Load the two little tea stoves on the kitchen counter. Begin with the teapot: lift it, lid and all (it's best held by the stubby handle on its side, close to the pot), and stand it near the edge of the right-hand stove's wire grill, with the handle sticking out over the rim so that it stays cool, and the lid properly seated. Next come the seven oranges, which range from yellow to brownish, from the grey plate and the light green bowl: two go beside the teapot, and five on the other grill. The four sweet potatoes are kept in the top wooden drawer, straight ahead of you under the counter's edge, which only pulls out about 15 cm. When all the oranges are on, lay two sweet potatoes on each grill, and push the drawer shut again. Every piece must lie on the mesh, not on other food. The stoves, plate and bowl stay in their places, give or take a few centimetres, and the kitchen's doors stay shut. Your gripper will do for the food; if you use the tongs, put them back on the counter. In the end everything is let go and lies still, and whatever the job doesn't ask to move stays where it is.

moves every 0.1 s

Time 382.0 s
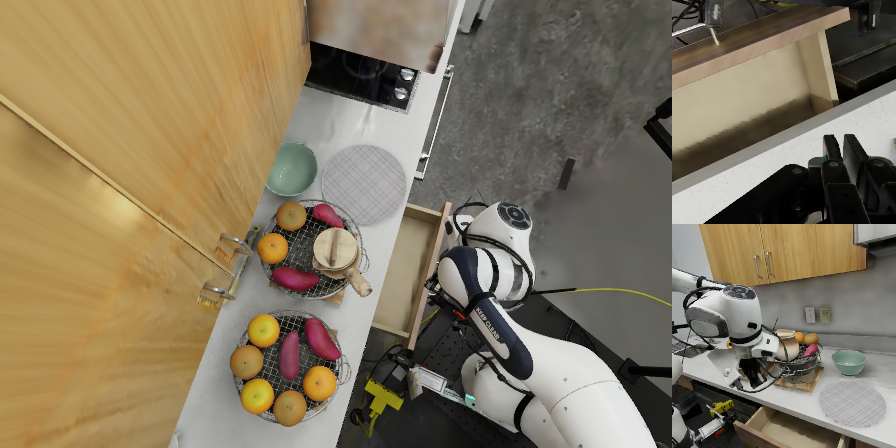C575 R557786290471593476447464423009e600679197

R526532518499492501492
R526534519499491501492
R529538523500490501494
R524531518499492500500
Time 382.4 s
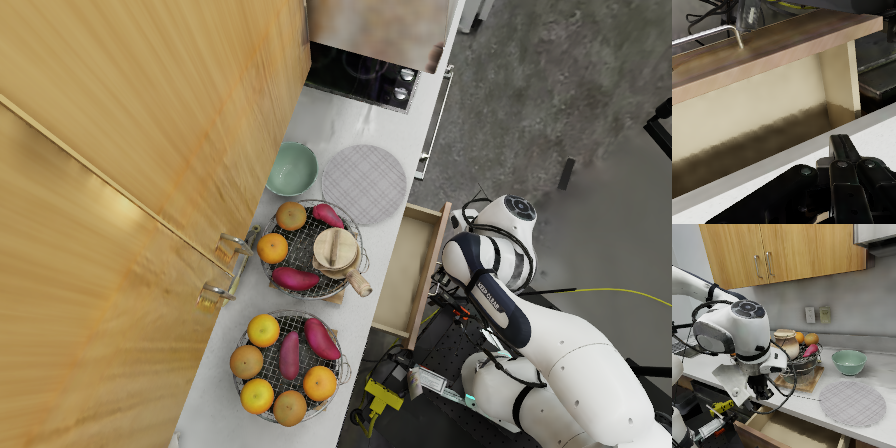C575 R563794296471592475451463421001e599674208

R524532520499492501500
R524533522499491501500
R526536526500490502499
R522529520499491501499
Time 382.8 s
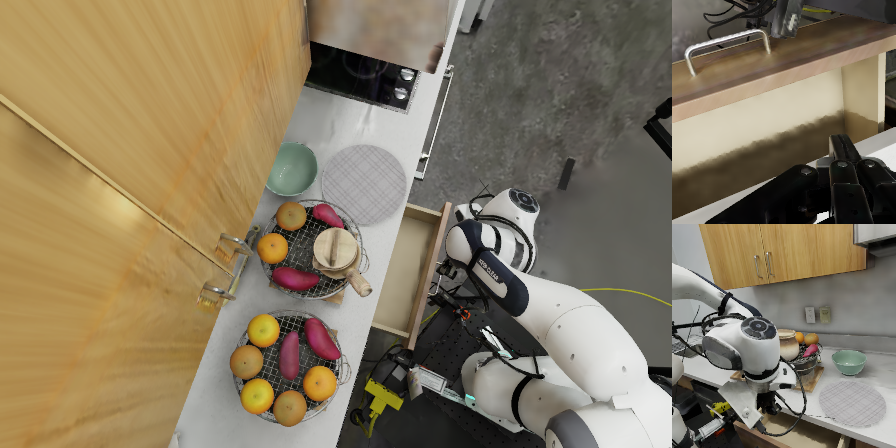C575 R567801301470592475455463419001e598672219

R522532521499491501499
R524534523500491501499
R526538525501490502499
R522531519501492501499
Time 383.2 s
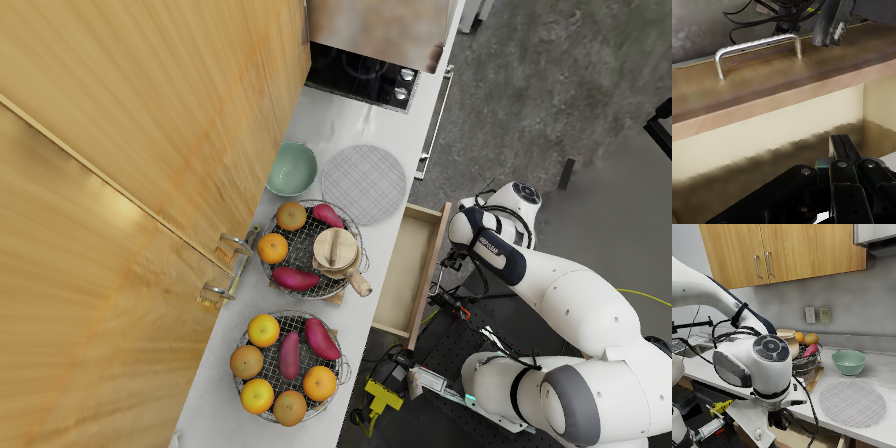C575 R573810308469591474460462416001e598671235

R523533519500492501499
R523535520500491501499
R525538523501490502499
R521532518500492502499
